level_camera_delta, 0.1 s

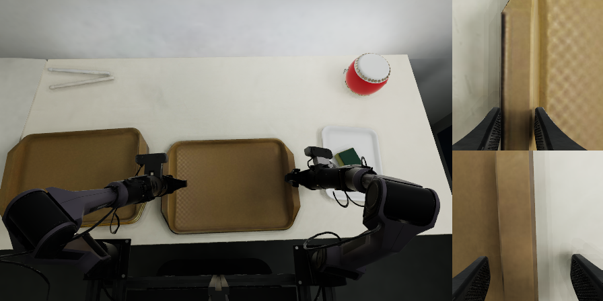R 251 909 256, -39 89 24, 92 40 2, 63. L -170 904 238, 8 94 33, 99 -10 5, 27. Camera 942, 2 93 36, 100 -2 0

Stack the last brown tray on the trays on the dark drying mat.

R498500499500498500499 L500500500500500500473
